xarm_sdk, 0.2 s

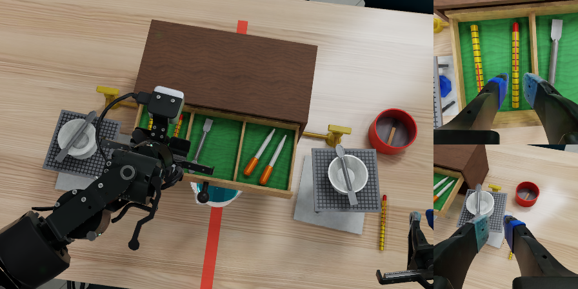R 224 -270 251, 83 23 -51, 26 -97 0, 13. L 306 82 127, 51 -5 -86, -12 -99 -1, 15. Camera 66 -31 899, 31 5 -95, 16 -99 0
right.set_servo_cartesian([224.1, -270.0, 251.1, 180.0, -59.5, 15.2])
right.set_gripper_position(121)
left.set_servo_cartesian([306.3, 82.4, 126.6, -179.4, -30.7, -6.9])
left.set_gripper_position(135)

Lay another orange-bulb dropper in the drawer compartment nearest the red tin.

right.set_gripper_position(117)
left.set_servo_cartesian([305.0, 82.8, 111.0, -180.2, -30.4, -6.5])
left.set_gripper_position(130)
